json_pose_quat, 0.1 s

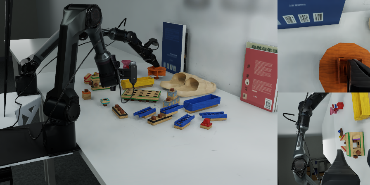R 300 11 134, 44 89 -16, -7 -14 -99, 40. L 652 257 77, 70 -10 -70, -15 -99 0, 0. Camera -200 -1169 451, 44 84 -30, 89 -46 1
{"right": {"position": [0.300, 0.011, 0.134], "rotation": [0.633, -0.741, 0.171, -0.148], "gripper": 0.040}, "left": {"position": [0.652, 0.257, 0.077], "rotation": [0.028, 0.920, -0.069, 0.385], "gripper": 0.000}}

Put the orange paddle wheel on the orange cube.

{"right": {"position": [0.302, 0.013, 0.137], "rotation": [0.636, -0.739, 0.168, -0.148]}}
